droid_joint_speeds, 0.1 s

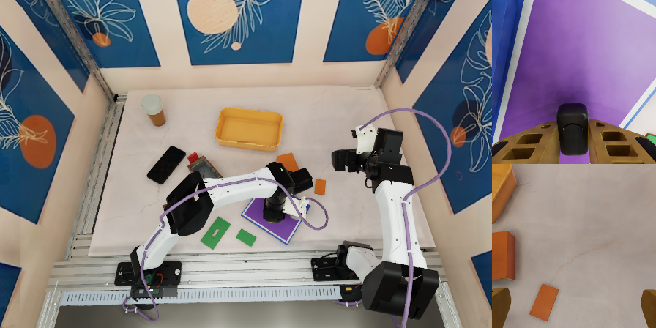R joints -11 58 52 -40 -12 -12, 295 -334 201, 70 7 -71, 8 -100 -1, 90. L joints -67 129 106 -68 0 33, 172 -92 45, -1 0 -100, -98 17 1, 19. Camera -172 -12 961, 51 0 -86, -2 -100 -2

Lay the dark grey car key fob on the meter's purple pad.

[0.00, 0.00, 0.00, 0.00, 0.00, 0.00, 0.03, -0.01, 0.00, 0.00, 0.01, 0.00, -0.01, 0.84]
